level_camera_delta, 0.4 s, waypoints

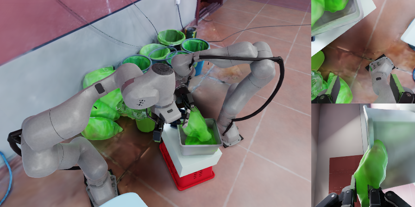R 195 762 663, 29 0 -96, 6 100 2, 21. L 17 705 495, 0 100 0, -22 0 -97, 88. Camera 1236, 0 72 69, 100 0 0

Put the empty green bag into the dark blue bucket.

R501466501500500500479 L500500500500500500500
